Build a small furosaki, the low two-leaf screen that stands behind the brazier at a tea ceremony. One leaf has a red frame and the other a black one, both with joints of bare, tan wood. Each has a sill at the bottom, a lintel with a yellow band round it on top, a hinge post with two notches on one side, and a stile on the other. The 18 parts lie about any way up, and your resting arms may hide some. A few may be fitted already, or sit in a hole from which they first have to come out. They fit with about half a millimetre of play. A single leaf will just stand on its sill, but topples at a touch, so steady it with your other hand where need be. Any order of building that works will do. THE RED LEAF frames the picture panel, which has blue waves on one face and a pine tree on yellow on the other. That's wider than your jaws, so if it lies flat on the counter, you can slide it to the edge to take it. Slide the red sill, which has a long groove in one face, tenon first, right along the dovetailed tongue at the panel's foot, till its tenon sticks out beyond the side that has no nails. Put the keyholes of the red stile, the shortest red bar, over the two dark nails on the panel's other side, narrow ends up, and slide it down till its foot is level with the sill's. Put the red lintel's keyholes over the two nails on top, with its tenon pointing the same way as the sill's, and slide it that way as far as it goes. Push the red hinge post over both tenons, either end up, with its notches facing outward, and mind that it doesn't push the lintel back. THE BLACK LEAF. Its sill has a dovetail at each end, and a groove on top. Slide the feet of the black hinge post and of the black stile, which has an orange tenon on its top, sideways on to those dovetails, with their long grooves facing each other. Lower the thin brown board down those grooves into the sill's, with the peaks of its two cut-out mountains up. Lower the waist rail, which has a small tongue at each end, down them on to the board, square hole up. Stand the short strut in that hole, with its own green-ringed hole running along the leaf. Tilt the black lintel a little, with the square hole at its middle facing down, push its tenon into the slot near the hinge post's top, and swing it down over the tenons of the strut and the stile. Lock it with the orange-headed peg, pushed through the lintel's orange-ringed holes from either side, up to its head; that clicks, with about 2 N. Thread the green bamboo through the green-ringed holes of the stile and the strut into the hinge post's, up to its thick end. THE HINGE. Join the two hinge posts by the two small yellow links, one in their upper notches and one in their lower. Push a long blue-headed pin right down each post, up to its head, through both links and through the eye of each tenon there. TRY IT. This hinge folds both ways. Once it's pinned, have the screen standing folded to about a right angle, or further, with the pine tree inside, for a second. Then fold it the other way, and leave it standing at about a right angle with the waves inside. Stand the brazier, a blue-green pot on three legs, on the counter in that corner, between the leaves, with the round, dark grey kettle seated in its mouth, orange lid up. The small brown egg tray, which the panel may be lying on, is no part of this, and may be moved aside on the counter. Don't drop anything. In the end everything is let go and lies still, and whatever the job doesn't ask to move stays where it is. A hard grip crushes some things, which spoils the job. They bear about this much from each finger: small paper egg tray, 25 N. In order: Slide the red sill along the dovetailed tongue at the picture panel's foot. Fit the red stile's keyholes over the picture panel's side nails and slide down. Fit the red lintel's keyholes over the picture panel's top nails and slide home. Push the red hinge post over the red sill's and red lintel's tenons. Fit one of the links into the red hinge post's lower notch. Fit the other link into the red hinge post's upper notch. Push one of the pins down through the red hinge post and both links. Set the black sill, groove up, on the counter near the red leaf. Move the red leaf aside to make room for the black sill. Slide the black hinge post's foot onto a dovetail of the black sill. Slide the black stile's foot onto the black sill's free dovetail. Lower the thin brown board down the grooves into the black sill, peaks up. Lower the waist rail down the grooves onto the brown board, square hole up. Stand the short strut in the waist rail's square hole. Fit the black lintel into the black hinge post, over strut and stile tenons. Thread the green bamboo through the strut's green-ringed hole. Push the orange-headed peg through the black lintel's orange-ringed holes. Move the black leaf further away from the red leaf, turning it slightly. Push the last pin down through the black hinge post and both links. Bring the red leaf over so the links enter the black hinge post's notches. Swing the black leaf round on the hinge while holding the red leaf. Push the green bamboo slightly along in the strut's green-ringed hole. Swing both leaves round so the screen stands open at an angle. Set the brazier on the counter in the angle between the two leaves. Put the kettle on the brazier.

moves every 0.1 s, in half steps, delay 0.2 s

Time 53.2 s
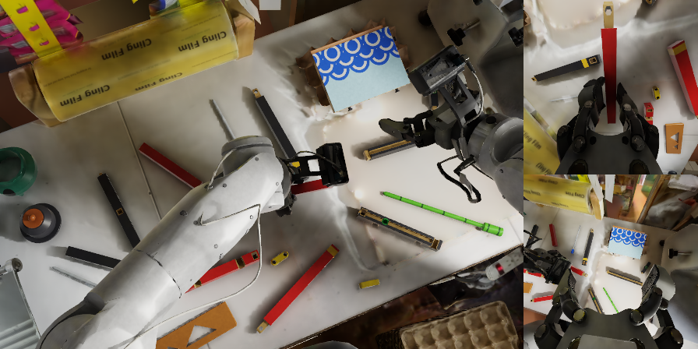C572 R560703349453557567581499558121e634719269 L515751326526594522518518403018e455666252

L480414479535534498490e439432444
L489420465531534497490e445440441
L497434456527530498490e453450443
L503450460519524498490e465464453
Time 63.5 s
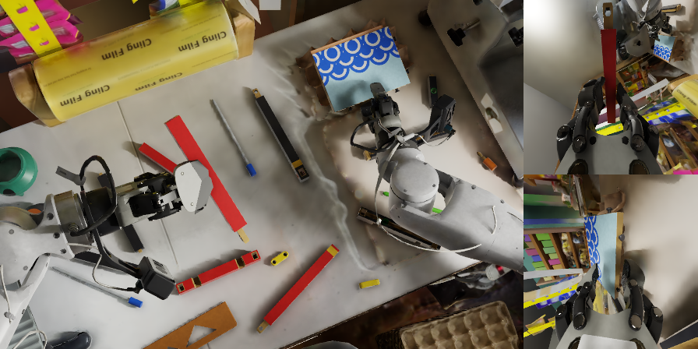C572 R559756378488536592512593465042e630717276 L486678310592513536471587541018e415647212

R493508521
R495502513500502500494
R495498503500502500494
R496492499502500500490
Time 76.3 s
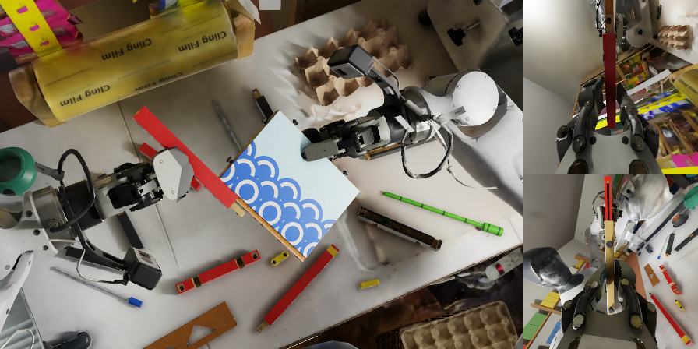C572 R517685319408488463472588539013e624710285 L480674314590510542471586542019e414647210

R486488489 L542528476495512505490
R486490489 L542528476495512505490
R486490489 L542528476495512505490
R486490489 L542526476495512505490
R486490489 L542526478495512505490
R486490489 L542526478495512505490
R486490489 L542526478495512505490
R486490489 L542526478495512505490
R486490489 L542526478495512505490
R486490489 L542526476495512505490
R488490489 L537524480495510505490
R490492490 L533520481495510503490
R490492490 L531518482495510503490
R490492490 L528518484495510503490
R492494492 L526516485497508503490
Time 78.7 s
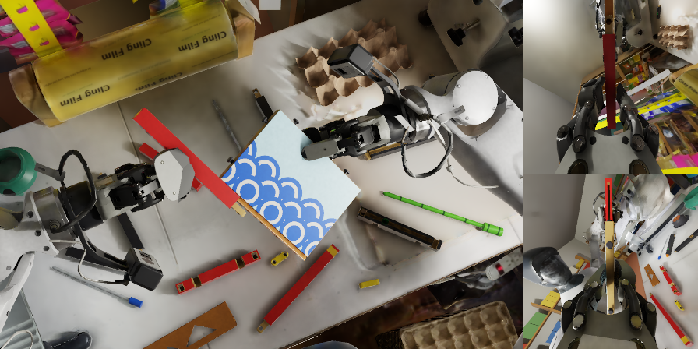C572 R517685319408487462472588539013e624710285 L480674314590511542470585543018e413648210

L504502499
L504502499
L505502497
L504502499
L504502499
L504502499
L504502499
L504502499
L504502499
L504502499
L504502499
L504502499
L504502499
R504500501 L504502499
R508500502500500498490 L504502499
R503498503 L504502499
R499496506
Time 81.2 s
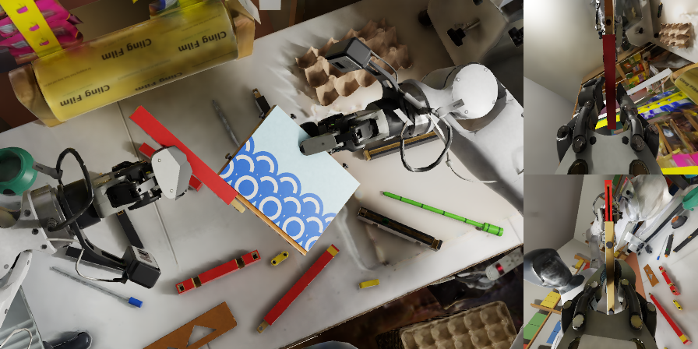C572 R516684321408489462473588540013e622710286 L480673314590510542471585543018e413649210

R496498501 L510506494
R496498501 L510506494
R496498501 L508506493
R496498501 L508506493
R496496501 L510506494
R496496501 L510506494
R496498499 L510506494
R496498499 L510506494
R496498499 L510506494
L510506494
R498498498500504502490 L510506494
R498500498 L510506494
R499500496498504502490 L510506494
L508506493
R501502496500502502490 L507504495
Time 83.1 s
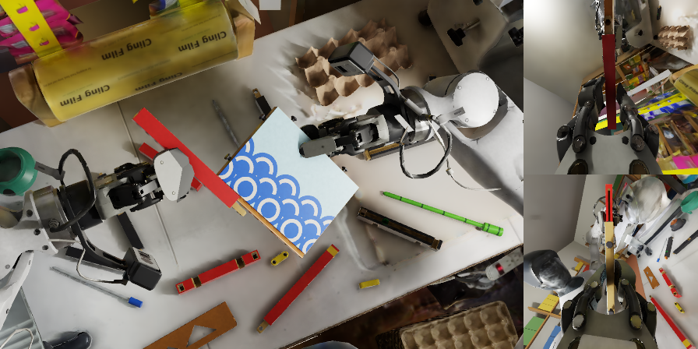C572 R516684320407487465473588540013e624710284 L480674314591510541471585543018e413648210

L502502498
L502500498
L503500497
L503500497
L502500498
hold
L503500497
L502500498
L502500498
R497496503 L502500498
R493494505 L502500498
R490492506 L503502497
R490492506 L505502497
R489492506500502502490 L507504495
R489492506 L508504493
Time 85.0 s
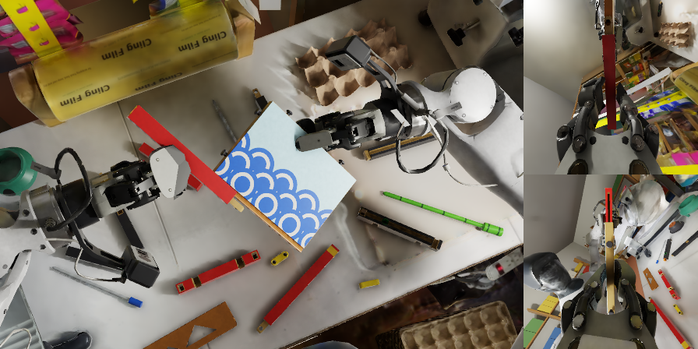C572 R514683322407487466473588540013e623710286 L479673314590509543471585543018e413649210

R494496499 L512506492
R494496499 L512506490
R494496499 L512506490
R494496499 L512506492
R494496499 L512506492
R494496499 L512506490
R494496499 L512506490
R494496499 L512506492
R494496499 L512506492
R497496497498502502490 L512506490
R499498496497504503490 L512506490
R499500496497506503490 L512506490
R501500496497506503490 L512506492
R498498498500500502490 L512506492
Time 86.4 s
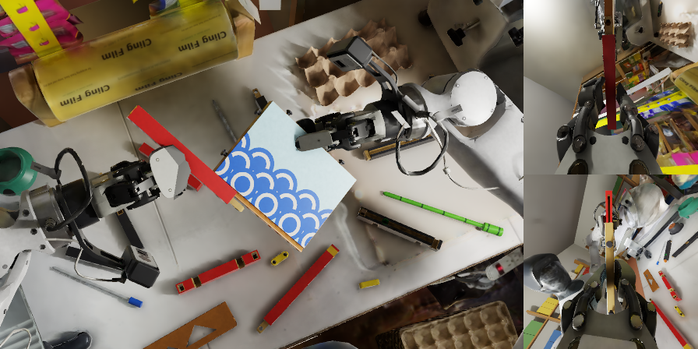C572 R514683322406486469473588540013e624710285 L479673314590510543471586543018e413649210

R494496501500496500490 L511506494
R491492502502494498490 L510504494
R489492502502494498490 L510504494
R490494500500498500490 L510504494
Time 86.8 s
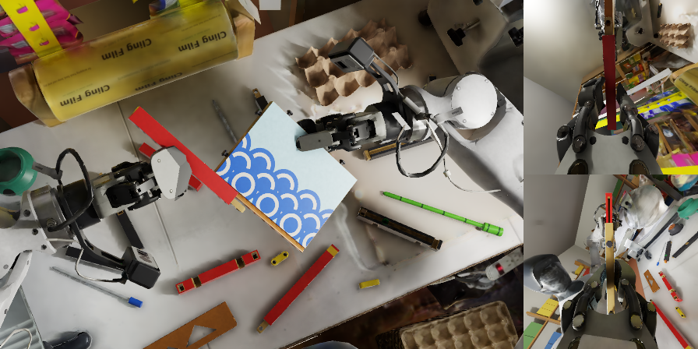C572 R514683322406485469473588539013e624710284 L479674314590510542471586543018e413649210

R491496496500502502490 L510506492
R493498494499504504490 L512506492
R493498492497504503490 L512506492
R493496494500500502490 L514506493
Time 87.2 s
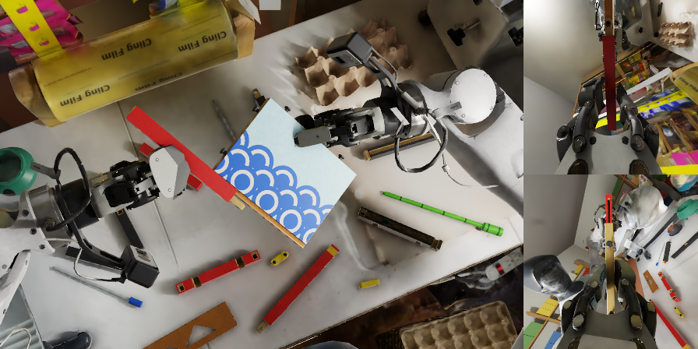C572 R514682323406485469473588540013e623710285 L479673314590510543471585543018e413649210

R491494496502494498490 L514506493
R488494497502492498490 L514506491
R486492497502494498490 L514506491
R487494495500498500490 L514506491
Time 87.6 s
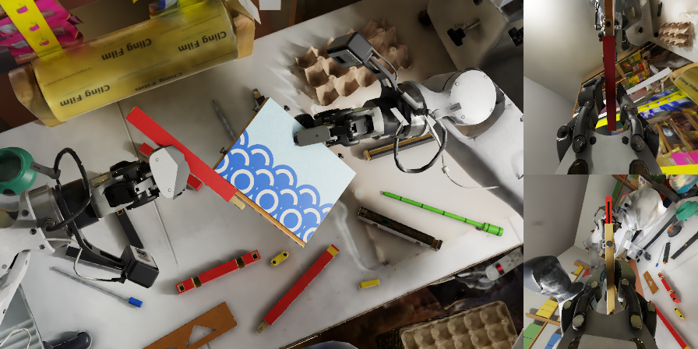C572 R514682324406485470473588540013e623710285 L479673314590510543471585543018e412649210

R490496492 L514506491
R490496492497502503490 L516508491
R490498490 L517508489497504503490
R492498488 L517508489497504503490
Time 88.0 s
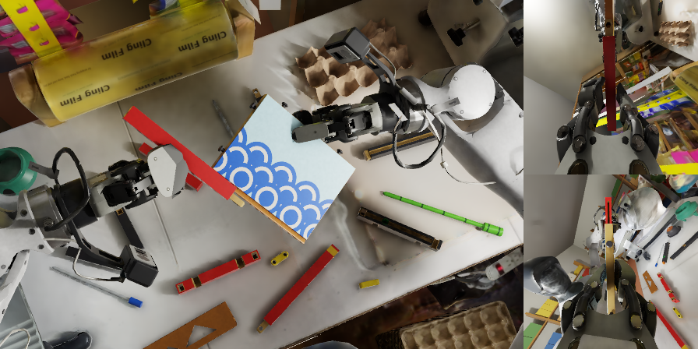C572 R513681325406486470474588540013e622710286 L478673315590509543471585543018e412649210

R492498488 L517508489498506502490
R492498488 L517508489498506502490
R492498488 L517508489498506502490
R492496490 L517508489
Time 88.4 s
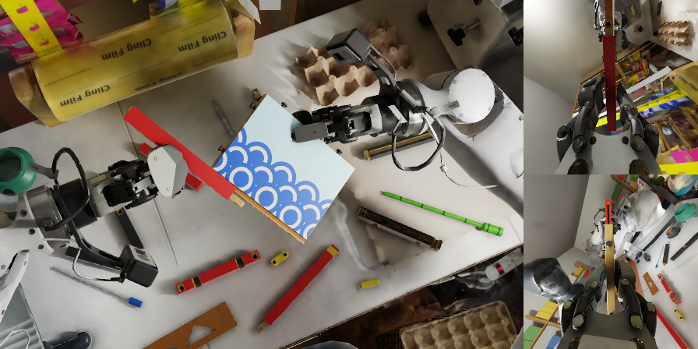C572 R513681325405485471474588539013e623710286 L478673315590510543470586542018e412648210

R492496490 L517508489
R492496490 L517508489
R492496490 L517508489
R492496490 L517508489
R492496490 L517508489
R492496490 L517508489
R492496490 L517508489
R492496490 L517508489
R494498490 L514506493
R495498493 L511504494500504502490
R497498495 L507504495
R498498498500500500490 L505502497500500500490
R500498498 L502500498
R500500500 L500500500
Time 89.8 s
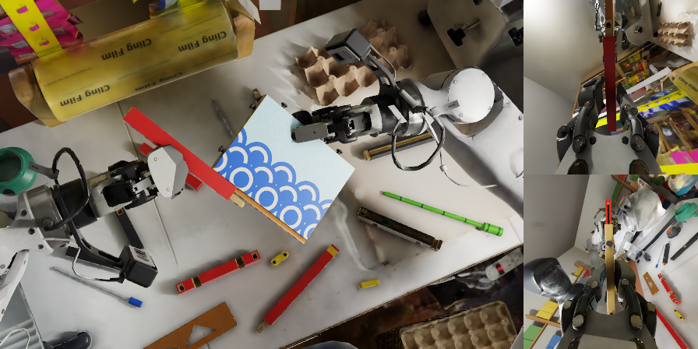C572 R513682325406485471474588539013e623710286 L478673315590510543470586542018e412649210

hold
hold
hold
hold
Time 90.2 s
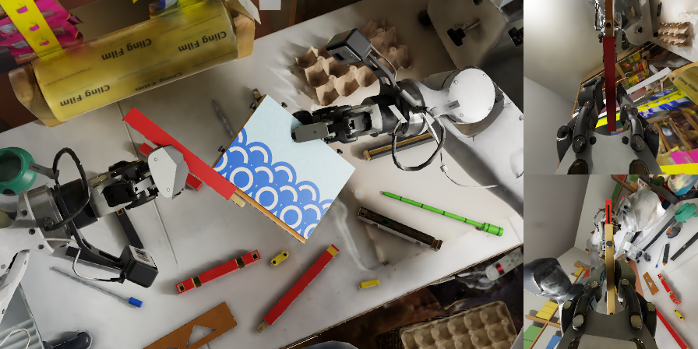C572 R513681325405485471474588539013e623710286 L479673315590510543470586542018e412649210

L500498500500500500514
L500498500500500500512
L500498502500498500509
L495500503
L494500501
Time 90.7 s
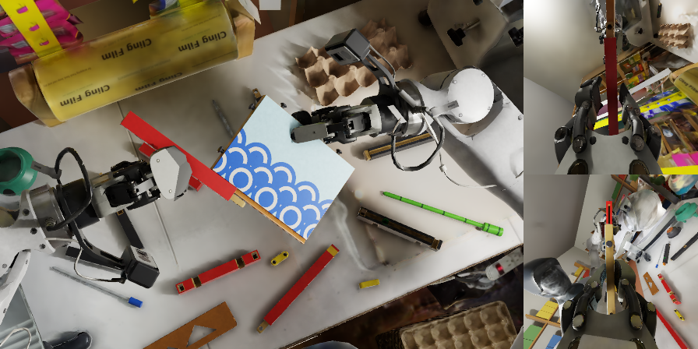C572 R513681324406485471474588539013e622710286 L479673314590510542471586542028e413649210

L494500501
hold
hold
hold
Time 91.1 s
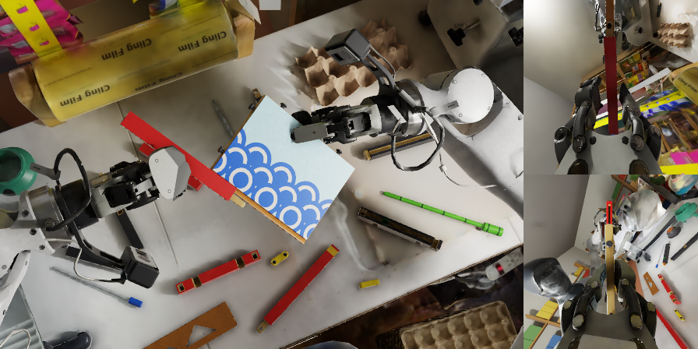C572 R513682325406485471474588539013e623710286 L479673314590510543470586542029e412649210

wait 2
R511504494 L493496505500500500505
R519510488 L486492509500500500505
R516512491 L488492508
R516512491 L492494507
R519510488 L490492508
R523514487 L487492512
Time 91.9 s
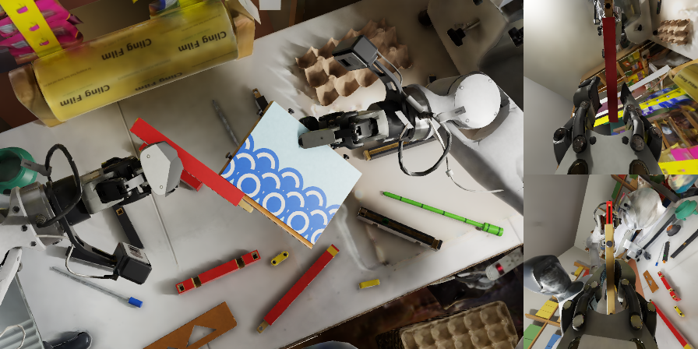C572 R516683323406485471474588540013e625710283 L476672315589510543470586542033e412649210

R516510491 L492496508
R516512491 L492496507
R519512490 L490494508
R521514490 L488492510
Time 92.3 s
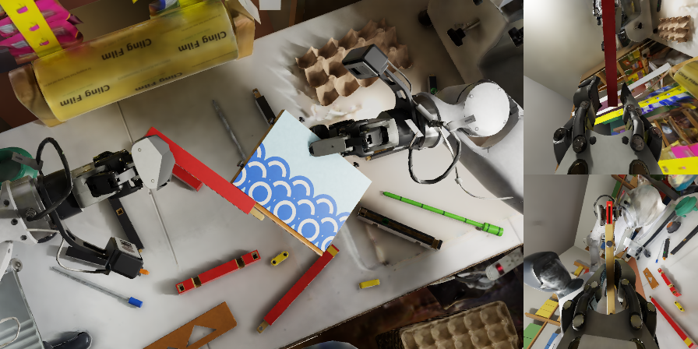C572 R519685321406485471474588540013e629709280 L474671317589510543470586542033e412649211

R516510491 L490494508
R516510491 L492494508
R516510491 L492494508
R514510493 L490494508
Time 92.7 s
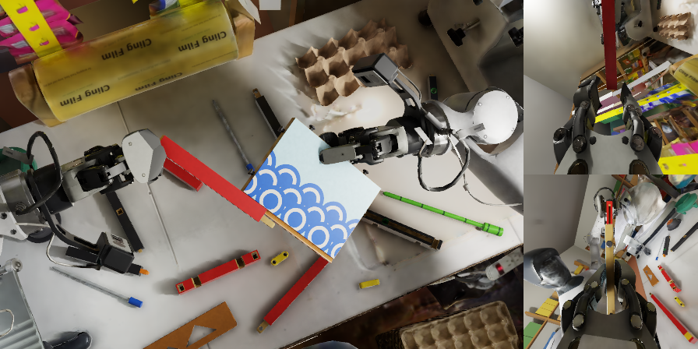C572 R523687319406485471474588540013e632708277 L471669318589510544470586542033e412650212

R510506494 L492496507
R505504497 L500498508500500500487
L506498511500502500487
L506498511500502500491
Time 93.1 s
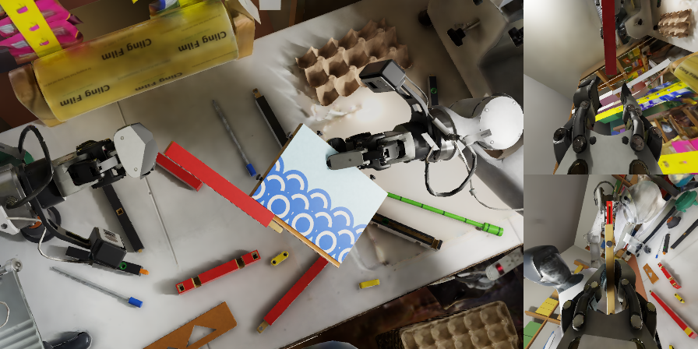C572 R525689317405485471474588540013e634707275 L470668320589510544470586542031e413650213

L506500511
L506500510
L506500510
L504500509
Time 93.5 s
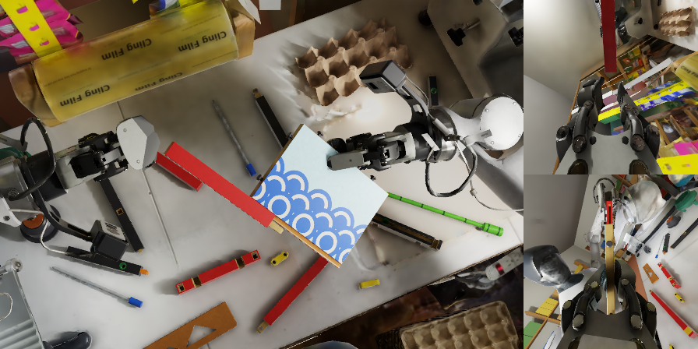C572 R525689317405485471474588539013e634707275 L470668322590510543470585542021e414651215

L505500507500500500479
L507500508500500500479
L507500508500500500491
L506500510
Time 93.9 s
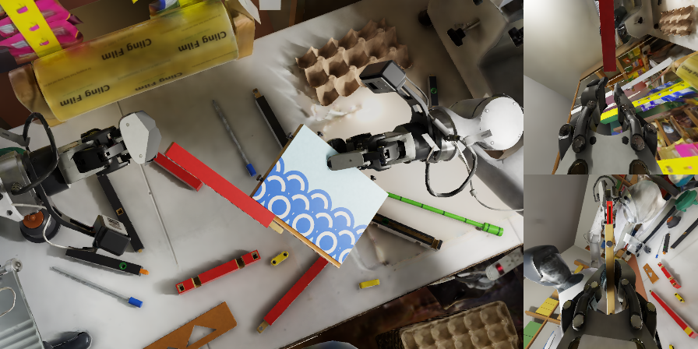C572 R525689317406485471474588539013e634707275 L471668323590510543470585543005e414651217

L506500510
L508500510
L508500510
L507498508
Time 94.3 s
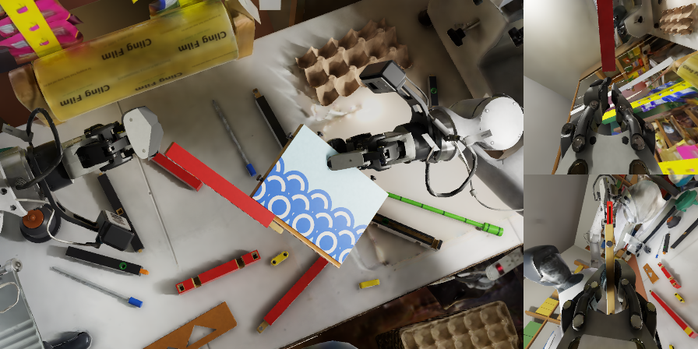C572 R525689317406485471474588539013e634707275 L472668325590511543469585543000e415651218

L503500505
hold
hold
hold
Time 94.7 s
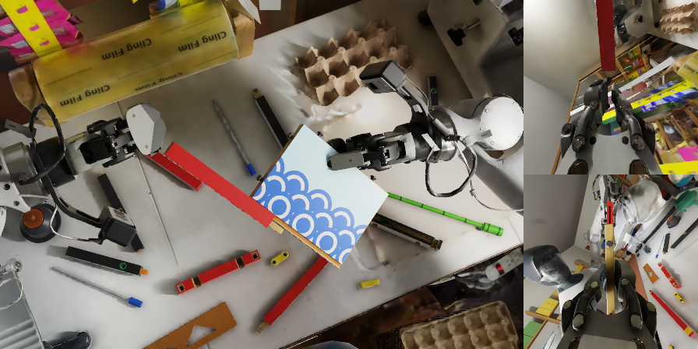C572 R525689317406485471474588539013e634707275 L472667326589511543469585543000e416651219

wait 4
L504504499
L507510497
L507512497
L505510497
L505508497
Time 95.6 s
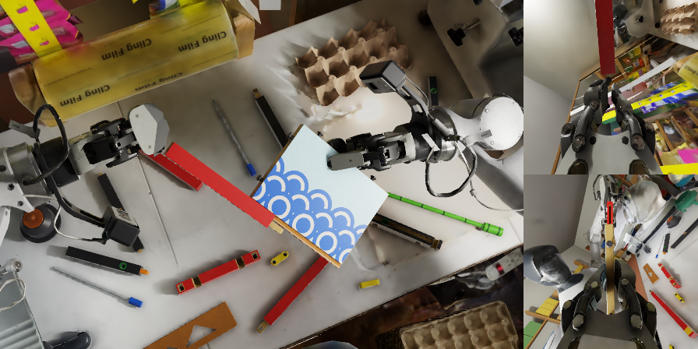C572 R525689317406485471474588539013e634707275 L473668326590510543470585543000e416651219

L505506495
L505504495
L506504493
L508506493
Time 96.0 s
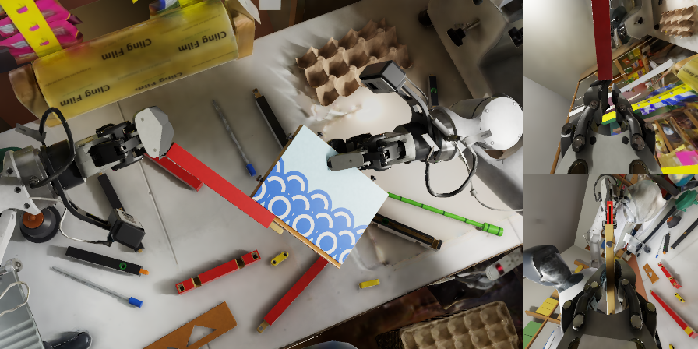C572 R525689317406485471474588539013e634707275 L475670326590510543470585542000e416651219

L505504495
L503502495
L505502495
L505504495
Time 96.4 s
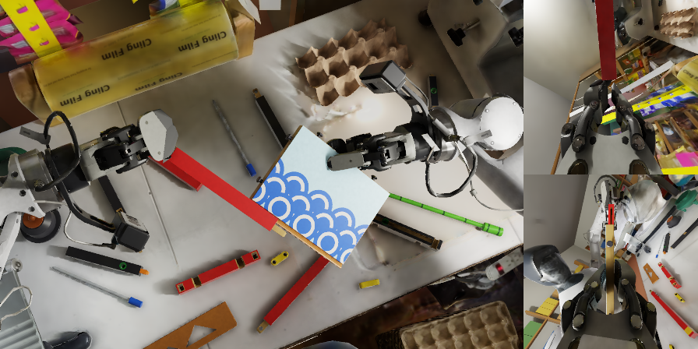C572 R525689317406485471474588539013e634707275 L476670325590510543470585542000e416651219

L503504495
L505504495
L505504495
L508504493
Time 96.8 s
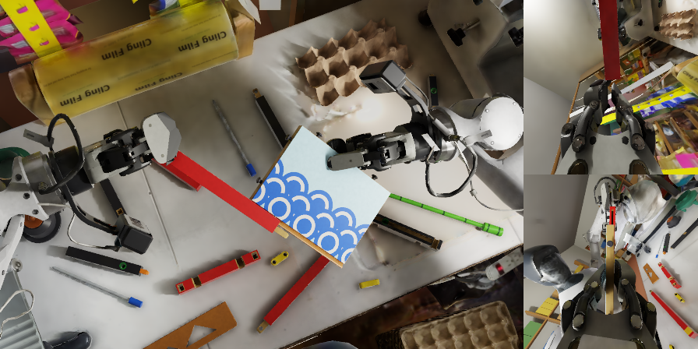C572 R525689317406485471474588539013e634707275 L477671324590510543470585542000e416650218

L503502495
hold
hold
hold
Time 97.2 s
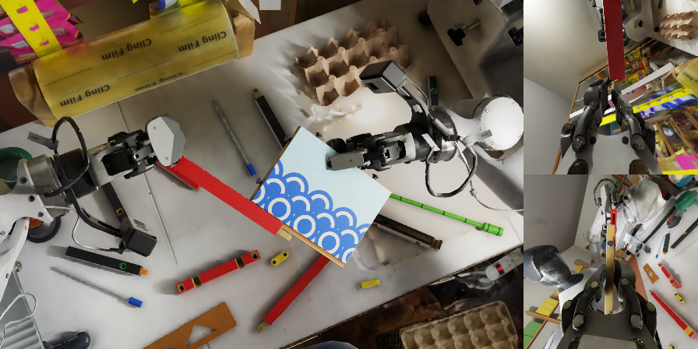C572 R525689317406485471474588539013e634707275 L478671324590510543470585542000e416650218

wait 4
L493500503
L487502505
L485508503
L488516497
L493514496
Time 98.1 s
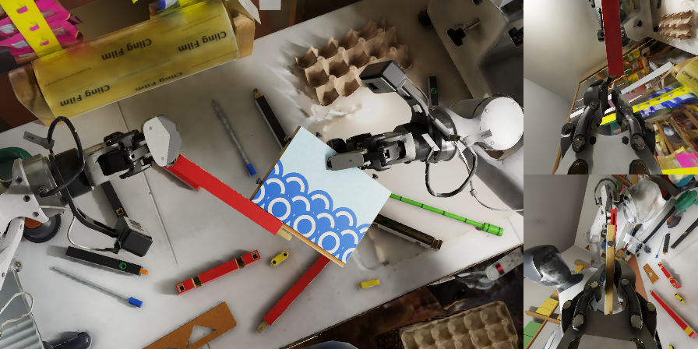C572 R525689317406485471474588539013e634707275 L476672324590510543470585543000e415650218

L501510496
L509508496
L511508494
L511504494
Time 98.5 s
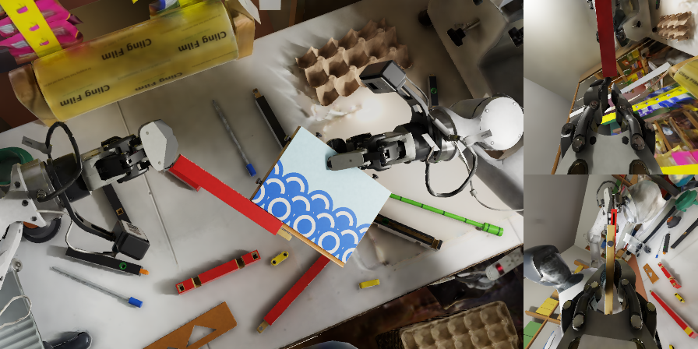C572 R525689317406485471474588539013e634707275 L476674323590510543470585543000e415651217

L511506494
L511506494
L507504495
L507504495
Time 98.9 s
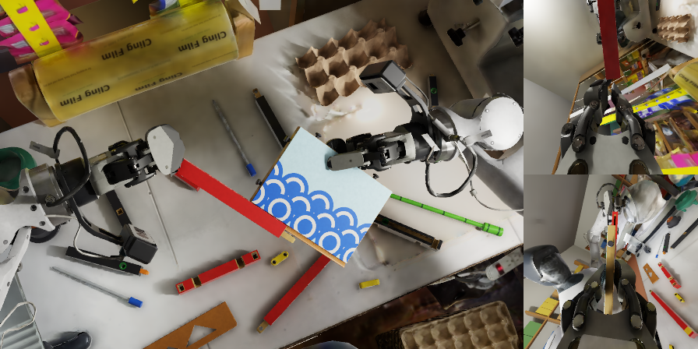C572 R525689317406485471474588539013e634707275 L478675322589510543470585543000e415650217

L509504496e492508498
L510506494e492508498
L511504494
L509506496
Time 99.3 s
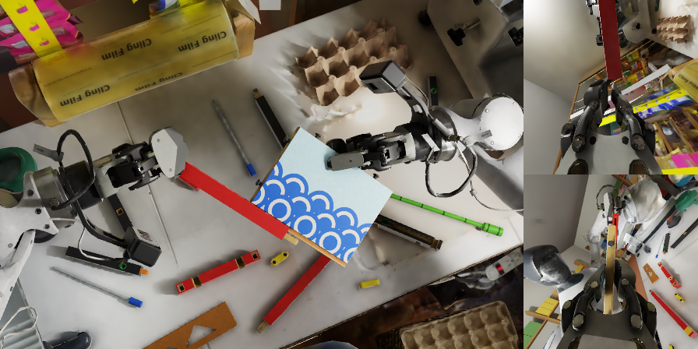C572 R525689317406485471474588539013e634707275 L479675321589510544469585543000e414650216

L511506494
L509504496
L507504495
L507506495
